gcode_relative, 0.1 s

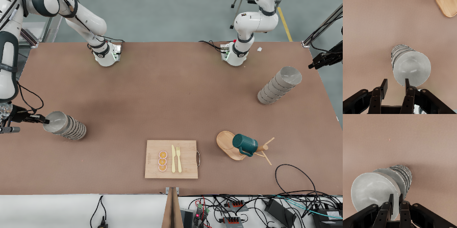R 615 -684 246, -4 24 -97, -1 -97 -24, 15. L 341 772 357, -6 -19 -98, 4 -98 19, 41. Camera 875 6 1047, -35 0 -94, 0 100 0

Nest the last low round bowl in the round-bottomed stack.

T1 G91 G1 X0.3 Y0.5 Z0.1 A0.0 B0.0 C0.0 S0.0
T2 G91 G1 X0.0 Y0.0 Z0.0 A0.0 B0.0 C0.0 S41.0
